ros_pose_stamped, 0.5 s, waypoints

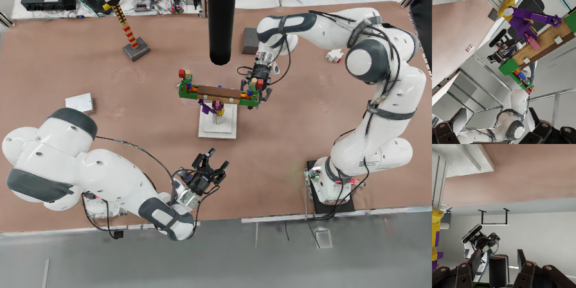R 281 -166 209, -91 35 -24, -35 -94 -5, 54. L 51 -20 262, 74 -67 11, 42 58 70, 84. Camera -177 11 1164, 29 -1 -96, -6 -100 0
right_pose: {position: {x: 0.2808, y: -0.1659, z: 0.2086}, orientation: {x: -0.776, y: 0.124, z: 0.605, w: 0.127}}
right_gripper: {position: 0.0537}
left_pose: {position: {x: 0.0510, y: -0.0196, z: 0.2615}, orientation: {x: 0.458, y: 0.484, z: 0.016, w: 0.745}}
left_gripper: {position: 0.0837}

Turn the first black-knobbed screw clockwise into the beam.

right_pose: {position: {x: 0.2741, y: -0.1636, z: 0.2113}, orientation: {x: -0.688, y: 0.375, z: 0.534, w: 0.316}}
right_gripper: {position: 0.0543}
left_pose: {position: {x: 0.0510, y: -0.0196, z: 0.2616}, orientation: {x: 0.459, y: 0.483, z: 0.015, w: 0.746}}
